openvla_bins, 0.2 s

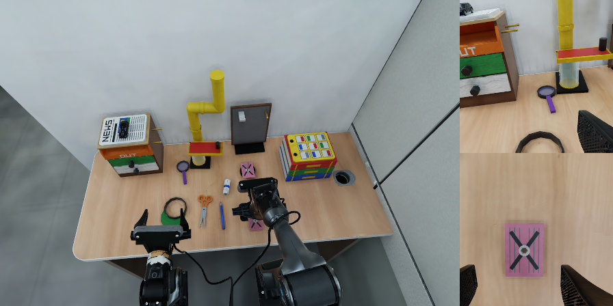R 90 201 867, 1 41 91, 100 -9 4, 69. L -198 183 791, -9 -67 74, 99 1 12, 99. Camera 916, -2 -55 -83

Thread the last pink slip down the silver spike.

128 132 135 128 128 128 177 128 128 128 128 128 128 255
